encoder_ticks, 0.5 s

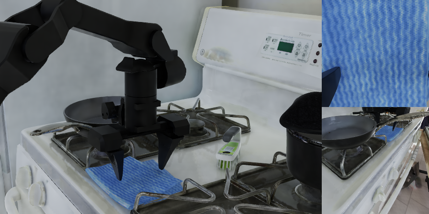R joints 21 136 117 -72 0 -70, 424 160 30, -2 -1 -100, 100 1 -2, 86. Camera 45 -503 387, 51 81 -30, 84 -54 0
2285,3590,3375,1223,2049,1254,86

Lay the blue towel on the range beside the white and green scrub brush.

2286,3594,3354,1248,2052,1257,86
